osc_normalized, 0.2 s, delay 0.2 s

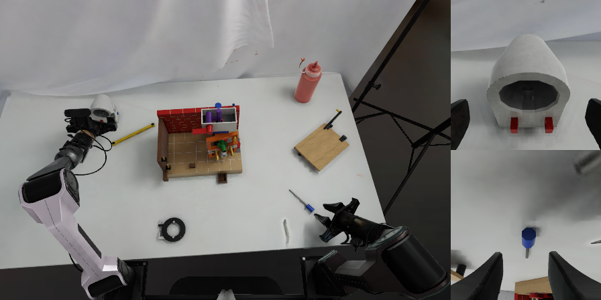R 178 -322 52, 49 43 -76, -68 74 -2, 39. L 536 444 88, 86 4 -50, 4 -100 -1, 98. Camera -7 -10 940, 42 0 -91, -3 -100 -1

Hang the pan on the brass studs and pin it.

[0.004, 0.001, 0.003, 0.000, 0.000, 0.000, 0.22, 0.000, 0.000, 0.000, 0.000, 0.000, 0.000, -0.98]
